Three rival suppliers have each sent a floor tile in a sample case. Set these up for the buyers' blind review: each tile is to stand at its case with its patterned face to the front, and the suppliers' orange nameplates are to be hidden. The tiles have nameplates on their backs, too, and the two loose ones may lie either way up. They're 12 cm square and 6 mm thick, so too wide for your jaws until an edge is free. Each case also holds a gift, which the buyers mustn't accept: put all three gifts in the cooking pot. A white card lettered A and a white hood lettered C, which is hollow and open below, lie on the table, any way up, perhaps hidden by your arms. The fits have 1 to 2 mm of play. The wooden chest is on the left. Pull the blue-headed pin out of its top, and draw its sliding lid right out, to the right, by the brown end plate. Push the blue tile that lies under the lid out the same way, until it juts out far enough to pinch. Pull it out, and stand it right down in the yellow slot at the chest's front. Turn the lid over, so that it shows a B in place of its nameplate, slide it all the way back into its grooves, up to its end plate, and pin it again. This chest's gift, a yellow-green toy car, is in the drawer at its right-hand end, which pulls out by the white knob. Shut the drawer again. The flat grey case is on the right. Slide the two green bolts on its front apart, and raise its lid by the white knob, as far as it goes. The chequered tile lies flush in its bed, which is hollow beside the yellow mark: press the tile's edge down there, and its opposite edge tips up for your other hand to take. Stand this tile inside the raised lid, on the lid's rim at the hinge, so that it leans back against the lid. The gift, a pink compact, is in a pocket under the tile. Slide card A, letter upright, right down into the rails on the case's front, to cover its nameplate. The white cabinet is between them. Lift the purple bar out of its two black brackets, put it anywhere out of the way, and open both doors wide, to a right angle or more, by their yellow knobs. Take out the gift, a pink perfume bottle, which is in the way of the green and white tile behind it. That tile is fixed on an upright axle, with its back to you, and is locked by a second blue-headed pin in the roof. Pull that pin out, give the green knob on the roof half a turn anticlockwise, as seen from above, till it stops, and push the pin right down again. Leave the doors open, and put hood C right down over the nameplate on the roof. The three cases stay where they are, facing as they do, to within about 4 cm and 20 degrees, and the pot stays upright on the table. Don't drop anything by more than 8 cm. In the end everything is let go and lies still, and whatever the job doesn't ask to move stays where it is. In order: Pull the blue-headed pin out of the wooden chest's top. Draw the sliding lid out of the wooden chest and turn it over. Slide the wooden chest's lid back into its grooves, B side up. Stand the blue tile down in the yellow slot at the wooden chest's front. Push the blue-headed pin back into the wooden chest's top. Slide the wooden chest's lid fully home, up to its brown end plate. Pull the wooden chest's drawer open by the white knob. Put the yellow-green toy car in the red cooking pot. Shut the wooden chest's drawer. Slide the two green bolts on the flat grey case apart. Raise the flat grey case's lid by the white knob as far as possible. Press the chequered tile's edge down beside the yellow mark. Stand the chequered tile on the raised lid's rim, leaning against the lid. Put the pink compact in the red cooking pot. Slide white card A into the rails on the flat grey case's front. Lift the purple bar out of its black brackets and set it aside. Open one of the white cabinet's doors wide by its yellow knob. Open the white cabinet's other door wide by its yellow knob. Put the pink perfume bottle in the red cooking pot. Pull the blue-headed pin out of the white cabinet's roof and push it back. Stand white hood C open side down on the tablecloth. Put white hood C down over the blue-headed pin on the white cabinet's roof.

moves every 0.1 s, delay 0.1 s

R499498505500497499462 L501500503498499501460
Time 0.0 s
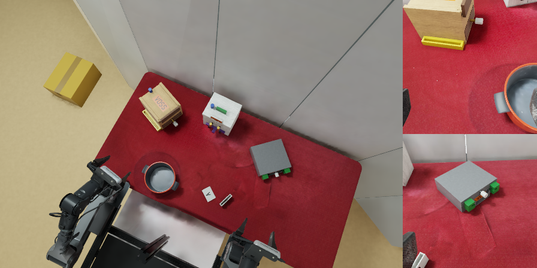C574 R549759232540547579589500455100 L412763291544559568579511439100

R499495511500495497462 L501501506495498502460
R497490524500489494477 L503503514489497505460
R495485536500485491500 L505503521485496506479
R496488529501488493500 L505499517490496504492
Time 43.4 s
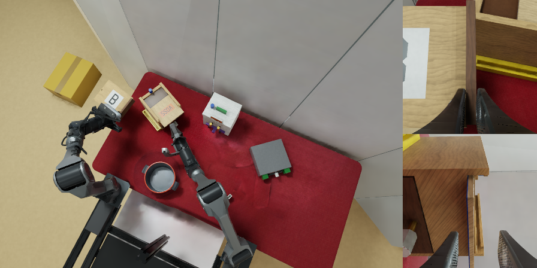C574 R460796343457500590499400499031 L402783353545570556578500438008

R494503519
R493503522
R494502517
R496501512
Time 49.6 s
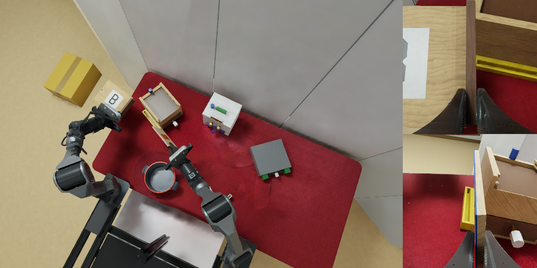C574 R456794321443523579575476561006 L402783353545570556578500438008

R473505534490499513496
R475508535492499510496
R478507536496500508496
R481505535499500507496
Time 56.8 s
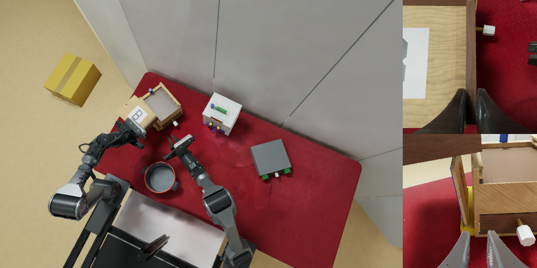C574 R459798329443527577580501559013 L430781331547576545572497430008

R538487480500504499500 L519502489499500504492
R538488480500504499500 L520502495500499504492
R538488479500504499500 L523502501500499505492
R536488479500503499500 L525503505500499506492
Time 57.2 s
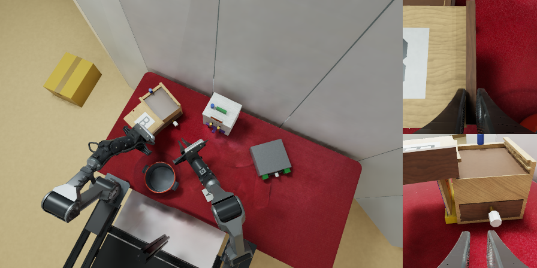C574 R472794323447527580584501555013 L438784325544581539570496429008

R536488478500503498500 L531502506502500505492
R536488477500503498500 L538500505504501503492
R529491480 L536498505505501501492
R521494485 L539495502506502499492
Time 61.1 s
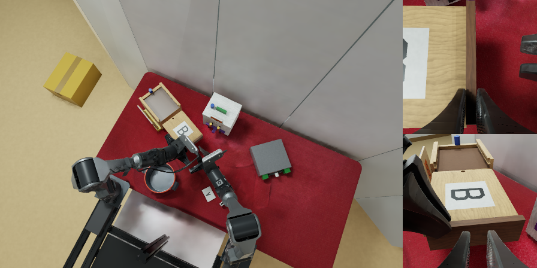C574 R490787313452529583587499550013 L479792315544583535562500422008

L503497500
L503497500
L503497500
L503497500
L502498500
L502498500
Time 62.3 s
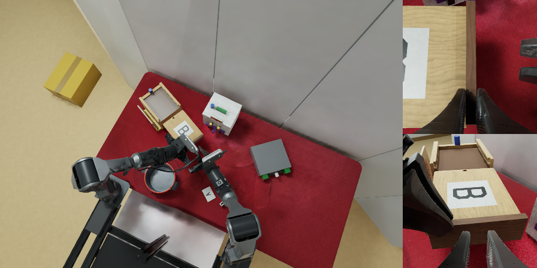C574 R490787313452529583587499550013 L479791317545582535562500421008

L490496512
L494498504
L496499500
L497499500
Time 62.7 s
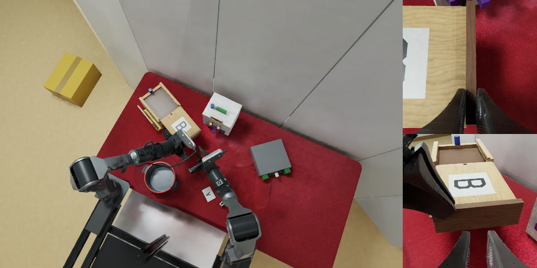C574 R490787313452529583587499550013 L477790320545582536562500422008

L497499500
L497499500
L497499500
L497499500
L497499500
L497499500
L497499500
L497499500
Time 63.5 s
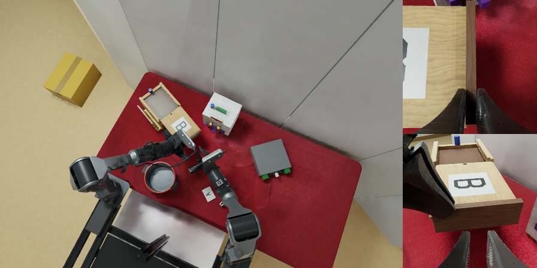C574 R490787313452529583587499550013 L477790320545582535562500421008

L498499500
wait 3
L501500498
L505500493500498500492
L507500490
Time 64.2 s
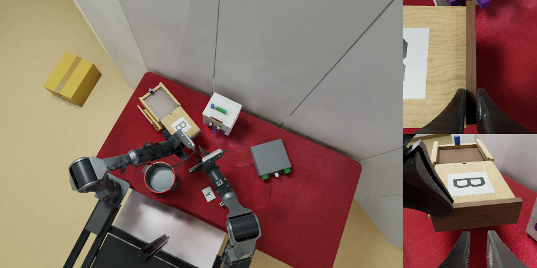C574 R490787313452529583587499550013 L477790320546582536562500422008

L505500492
L503501495
L502501497
L502501498
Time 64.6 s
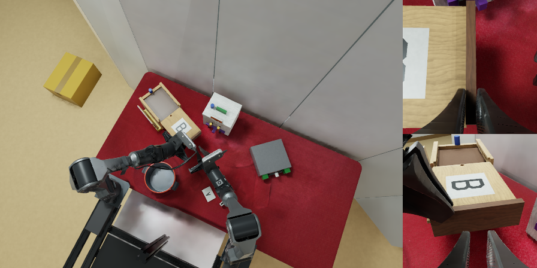C574 R490787313452529583587499550013 L478790319545581537564499424008

L502501497
L502501498
L502501498
L502501498
L502501498
L502501498
L502501498
L502501498
L501501498
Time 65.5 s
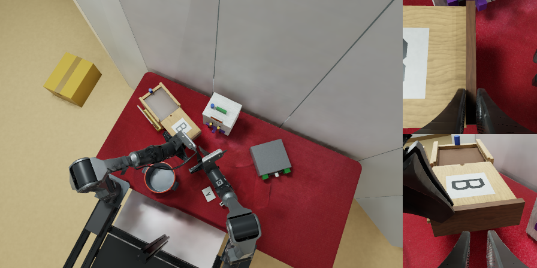C574 R490787313452529583587499550013 L478789319545581537564499423008

L501502498
L500502499
L500502500
L500502500
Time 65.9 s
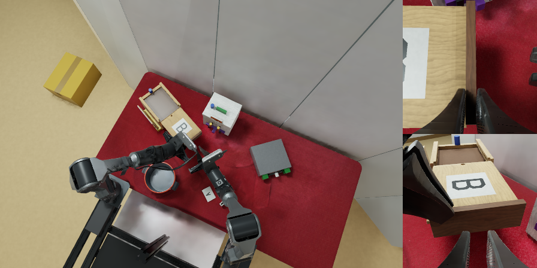C574 R490787313452529583587499550013 L478789318545581537564500423008

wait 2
L498502503
L494503508
L493503510
L494502507
L498502503
hold
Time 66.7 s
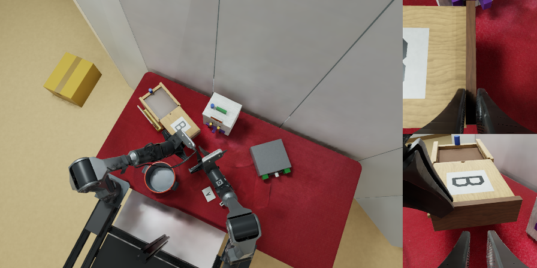C574 R490787313452529583587499550013 L476790320544582537563501422008

hold
hold
L500503500
L499505500
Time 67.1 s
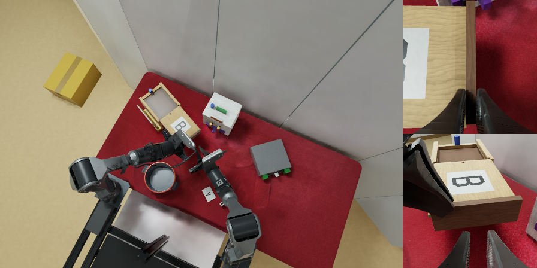C574 R490787313452529583587499550013 L477790320545582537563501422008

L499506500499500500492
L499507500
L499506500
L500504500
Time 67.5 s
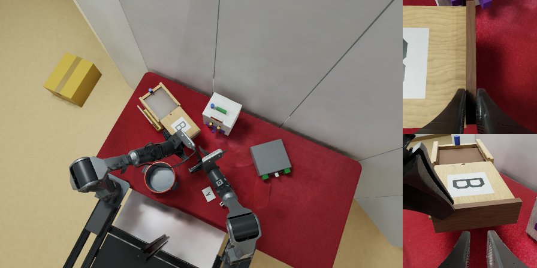C574 R490787313452529583587499550013 L476791320545582536563500422008

L500503500
L499502500
L498502502
L496502504
L494501507
L492501509
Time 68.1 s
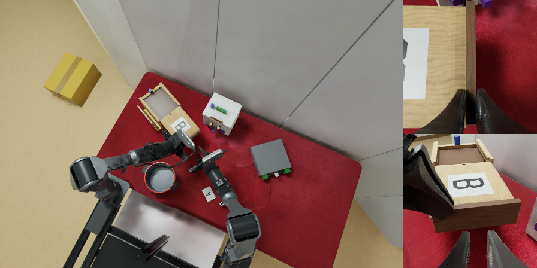C574 R490787313452529583587499550013 L476791321545582536563500422008

L492501509
L491500511
L491500512
L491499512
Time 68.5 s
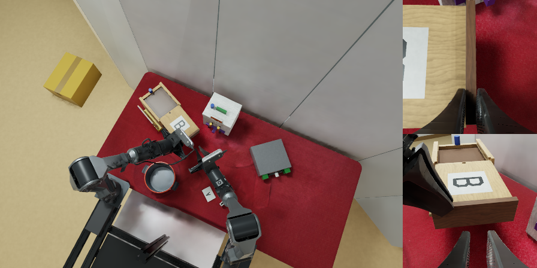C574 R490787313452529583587499550013 L474791323545582535562500422008

L493499508
L494499506
L494498506501499499492
L495498506
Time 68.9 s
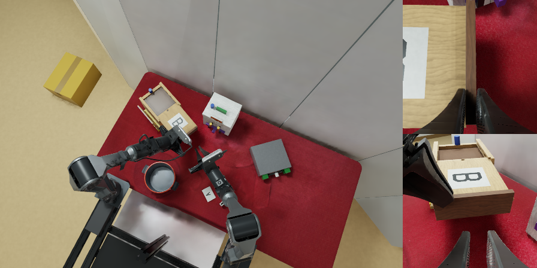C574 R490787313452529583587499550013 L472791325545582536562500422008

L496499504
L498498502
L498498500
L499498500
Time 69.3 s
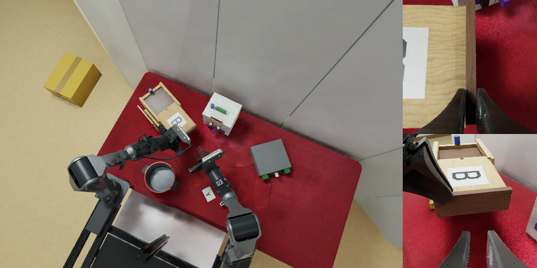C574 R490787313452529583587499550013 L472791327544582536563500422008

L499498500
L499498500
L499498500
L499498500
L499498500
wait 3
L498499502
L498499504499499500492
L494499510
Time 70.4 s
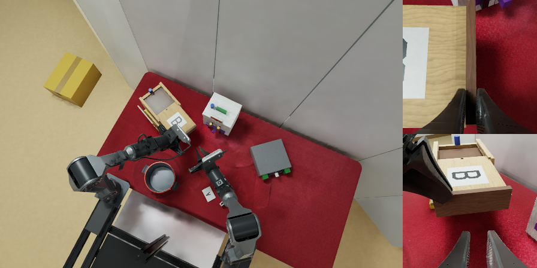C574 R490787313452529583587499550013 L471791327545582537563500422008

L491499515
L487499519
L485499521
L484499521
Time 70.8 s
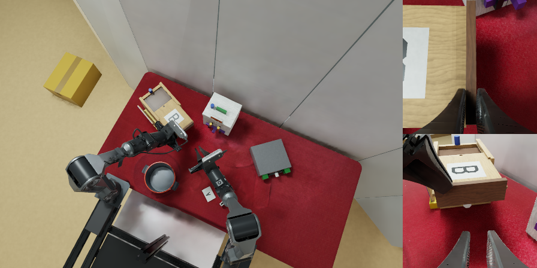C574 R490787313452529583587499550013 L468791332545581537564500423008

L484500521
L484500521
L485501522
L488501519
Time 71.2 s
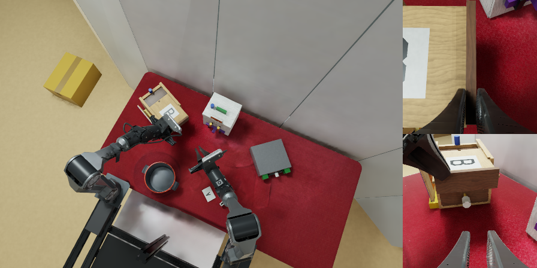C574 R490787313452529583587499550013 L462790338545581537564500423008

L491501515
L496501509
L500501505
L502501503
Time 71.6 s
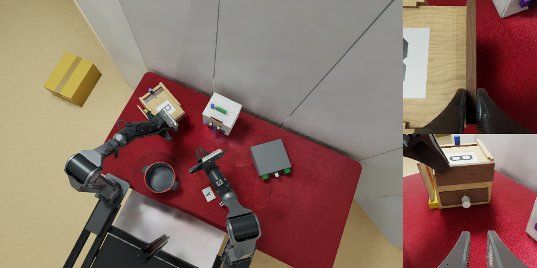C574 R490787313452529583587499550013 L458790342545582537563500423008

L502501502
L502501502498499500522
L502501502499499500522
L502501502499500500515
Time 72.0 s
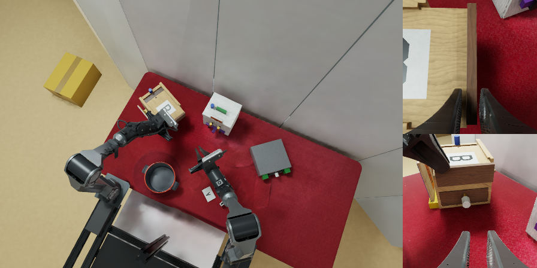C574 R490787313452529583587499550013 L458790343545581537564500423021

L501503500
L501503500
L502503500
L502503500
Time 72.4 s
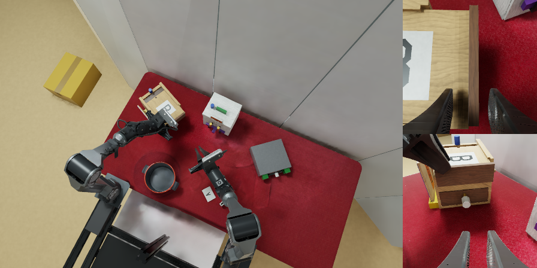C574 R490787313452529583587499550013 L458790343545581537564500423028

R497501505500501500488 L500499498
R494502510500501500488 L497494496
R487505522501502500500 L491488500498499500515
R480508532500503500500 L485485503497497501515
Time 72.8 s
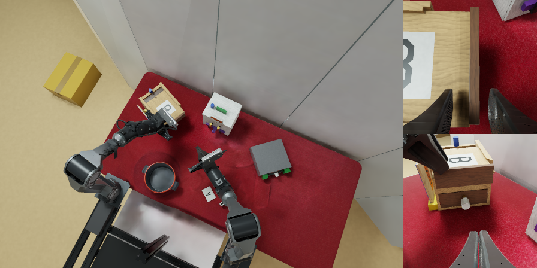C574 R490787315453528583587500549000 L458788343545581538564500423032

R485509525 L488490503497498501507
R484510525 L486493513497496501500
R482511528500502499500 L483496523497495501500
R482510526 L484497524497495501500
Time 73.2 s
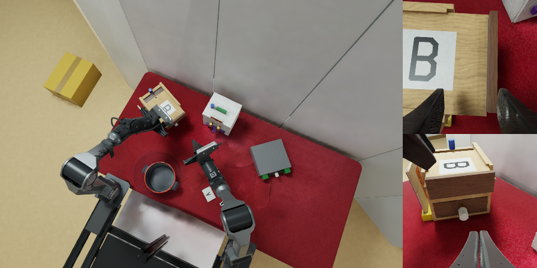C574 R484789323455528585588500547000 L452784347543581539568500426043

R482510526500503499500 L483503527497495502500
R482510526499503499500 L482506530496494503500
R481510528499503499500 L480507533496493503500
R481510527 L480507535496493503500
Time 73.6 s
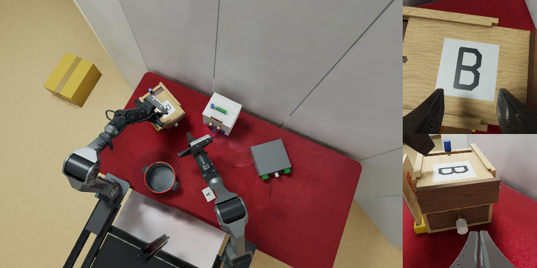C574 R479791332458528586590500544000 L446782358539581543574500432043

R482511526500502500500 L480507535496493502500
R482511524 L480507534496493502500
R487509517 L487507521496495502500
R491507511500501499500 L489507518496496501500
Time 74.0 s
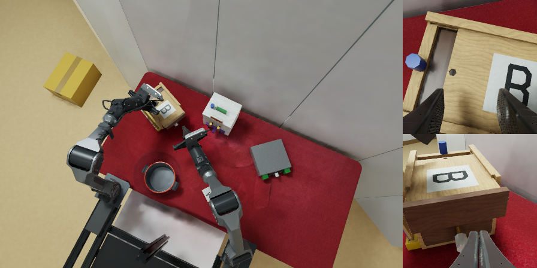C574 R473793340459528587591500542000 L439782370534582546579501439043

R493506508 L490507517496496501500
R493505507 L490507517496496501500
R493505507 L490507515496496501500
R493505505 L492508512496497501500
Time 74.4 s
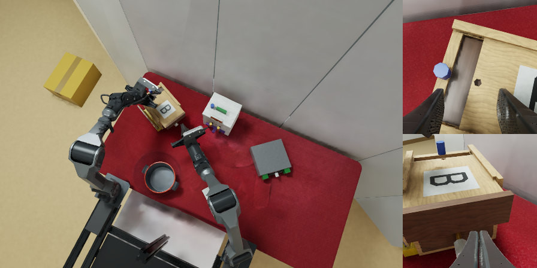C574 R472794343460528588591500541000 L436782377531583547582502443043

R494505504 L494508508496498501500
R495504503 L496508506496498501500
R496504502 L496508505496498501500
R496504501 L496508505496498501500
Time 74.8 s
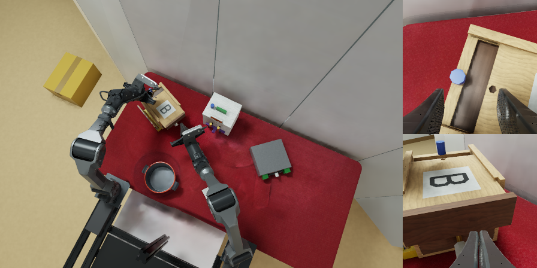C574 R471795344460528587591500541000 L434782380529583548584502446043

R496504501 L496508505496499501500
R496504501 L496508506496499500500
R497504501 L497507503496499500500
R497504501 L499507500497500500500
